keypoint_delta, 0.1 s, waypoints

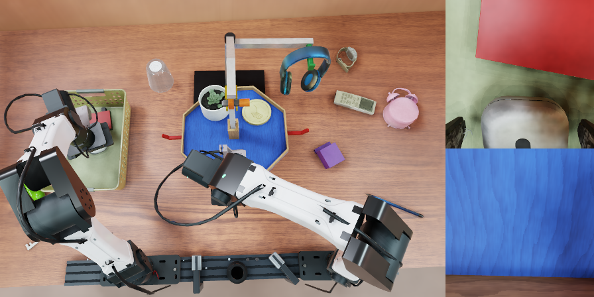R 21 784 145, 7 99 10, 100 -7 2, 14. L -382 872 304, -7 99 16, 93 1 36, 80. Camera 895, -1 95 32, 100 1 0

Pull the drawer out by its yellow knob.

R501498483512499495484501495 L501500500504500500495500497
